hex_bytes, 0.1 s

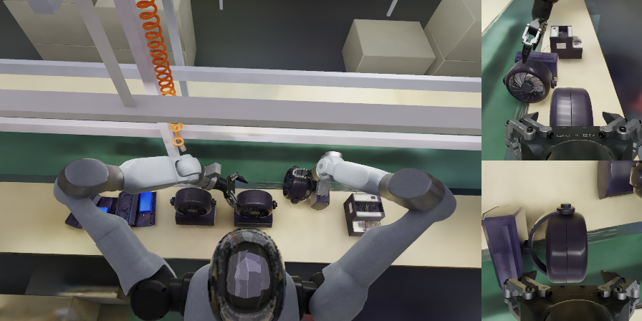R 305 1157 605, -13 92 37, -97 -19 12, 101. L 55 1092 491, 76 65 -1, -2 0 -100, 101. Camera 1341, 2 86 51, 100 -2 0

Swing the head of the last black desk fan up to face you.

7F180384E8008008000067FD8077E5800800800012
